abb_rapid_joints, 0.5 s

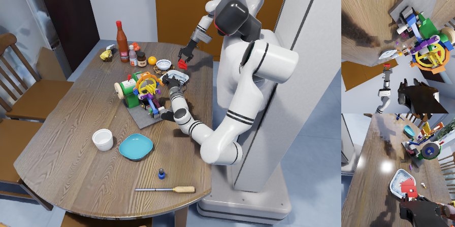R joints -17 51 -112 -92 -57 -36 48, 262 -403 117, 47 31 -83, 87 0 49, 32. L joints -16 -98 138 94 -144 -22 -40, 286 -85 218, 29 -95 -14, 88 21 43, 29. Camera 158 725 807, 11 -70 -71, -99 -15 -1
T_ROB_R: MoveAbsJ [-17.3,51.0,-111.8,-91.7,-57.3,-36.2,47.8], vmax, fine, tool0;
T_ROB_R: g_MoveTo 31.8;
T_ROB_L: MoveAbsJ [-15.5,-98.2,138.5,93.5,-144.4,-21.8,-40.5], vmax, fine, tool0;
T_ROB_L: g_MoveTo 29.4;

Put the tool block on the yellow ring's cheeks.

T_ROB_R: MoveAbsJ [-33.7,76.1,-96.5,-104.6,-61.0,-38.1,1.9], vmax, fine, tool0;
T_ROB_R: g_MoveTo 0.0;
T_ROB_L: MoveAbsJ [-13.9,-101.4,144.9,100.1,-149.7,-5.5,-50.3], vmax, fine, tool0;
T_ROB_L: g_MoveTo 29.7;
